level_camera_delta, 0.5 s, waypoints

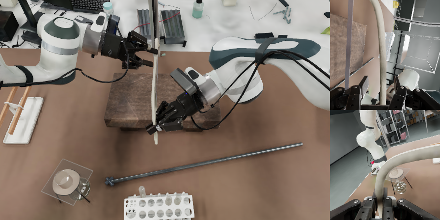R -27 635 354, -82 32 -47, -36 36 86, 12. L -29 580 598, 95 31 -4, 32 -94 15, 50. Camera 932, 2 83 55, 100 -2 0

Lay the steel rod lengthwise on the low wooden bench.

R550500520500500502488 L456501484512509506499
